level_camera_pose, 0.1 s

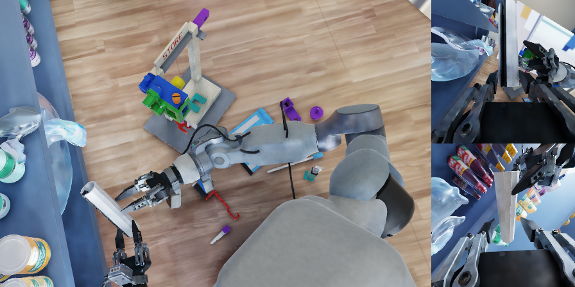R -232 1035 139, -85 -14 -51, 46 -67 -59, 57. L -226 1077 88, -23 11 97, 88 -40 26, 42. Camera 1433, 0 96 27, 100 0 0
R442759285415486449546433441057 L444769272477511597588460526042

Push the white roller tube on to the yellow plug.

R440759284415487449546433441058 L444769272477511597588460526000
